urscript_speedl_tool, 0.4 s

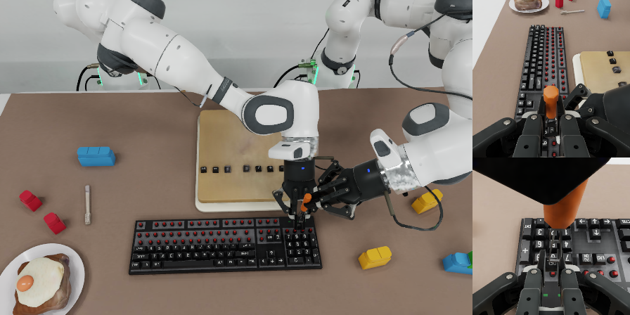R 170 808 384, 3 68 -73, -100 0 -4, 16. L 174 687 381, -79 61 -3, -4 -1 100, 14. Camera 876, 2 81 59, 100 -2 0

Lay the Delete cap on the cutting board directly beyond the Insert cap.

speedl(in_tool([-0.029, 0.088, -0.073, 0.00, 0.00, 0.00]), a=5) # right
rq_move(222) # right
speedl(in_tool([0.018, -0.009, 0.023, 0.01, -0.01, 0.01]), a=5) # left
rq_move(255) # left
